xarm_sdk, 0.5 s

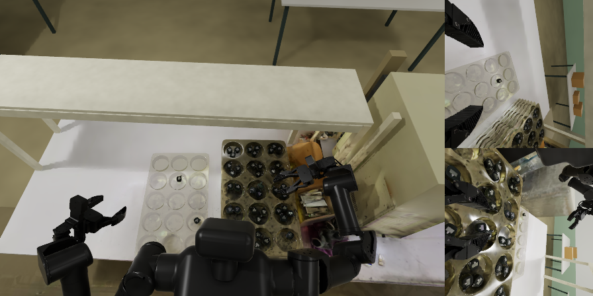R 401 -228 315, -23 85 -48, 97 25 -2, 46. L 262 445 389, 76 -31 -56, -37 -93 2, 105. Camera -86 7 1371, 54 2 -84, 5 -100 1
right.set_servo_cartesian([401.5, -228.4, 315.1, -177.6, -61.3, 102.3])
right.set_gripper_position(373)
left.set_servo_cartesian([262.5, 445.3, 388.9, 177.6, -55.6, -19.5])
left.set_gripper_position(850)

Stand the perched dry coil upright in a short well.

right.set_servo_cartesian([439.6, -175.1, 282.5, -177.6, -59.5, 114.1])
right.set_gripper_position(369)
